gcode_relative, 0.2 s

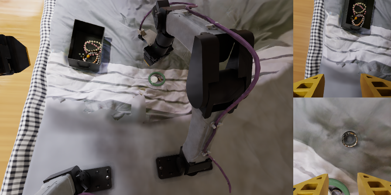R 425 -131 39, 10 13 -99, 51 -86 -7, 29. L 277 218 318, 50 -1 -87, -1 -100 1, 39. Camera 72 -4 591, 32 -12 -94, -15 -99 8

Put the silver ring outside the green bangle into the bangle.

T1 G91 G1 X-0.9 Y-0.4 Z-0.6 A0.0 B0.2 C0.0 S29.1
T2 G91 G1 X0.0 Y0.0 Z0.0 A0.0 B0.0 C0.0 S37.7
